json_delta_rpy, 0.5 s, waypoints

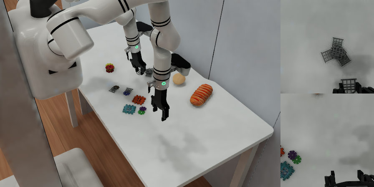R 291 -248 122, 1 0 -100, 0 -100 0, 54. L 409 96 61, 20 4 -98, 25 -97 1, 30. Camera -185 -890 909, 39 65 -65, 86 -52 0

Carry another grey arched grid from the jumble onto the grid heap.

{"right": {"position": {"x": 0.0, "y": 0.1, "z": 0.0}, "rotation": {"roll": 0.0, "pitch": 0.0, "yaw": 0.1}}, "left": {"position": {"x": 73.8, "y": 36.9, "z": -21.6}, "rotation": {"roll": 2.2, "pitch": -5.8, "yaw": -6.7}, "grip": 0.31}}
